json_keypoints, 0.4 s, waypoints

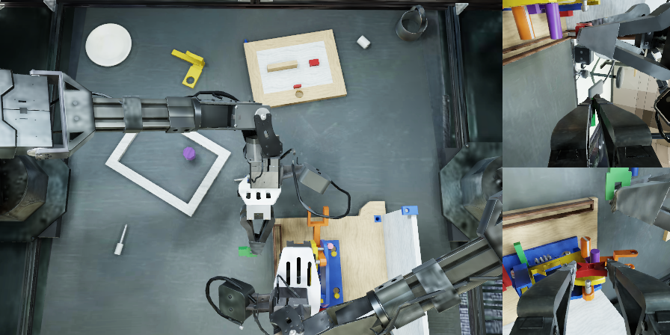R -132 -75 132, 46 -3 -89, 89 2 46, 30. L -110 -6 143, -90 -5 -44, -44 0 90, 0. Camera -122 3 857, 20 0 -98, 1 -100 0
{"right": {"points": [-186.6, -70.5, 238.4, -153.8, -75.2, 120.4, -109.6, -74.1, 143.1]}, "left": {"points": [-2.3, 0.8, 194.9, -114.4, -5.7, 151.5, -105.7, -5.8, 133.5]}}

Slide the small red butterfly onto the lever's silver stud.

{"right": {"points": [-189.9, -82.6, 236.9, -152.7, -82.5, 120.7, -114.5, -81.2, 141.1]}, "left": {"points": [-2.5, 1.5, 193.8, -114.8, -5.9, 150.9, -106.1, -5.8, 132.9]}}
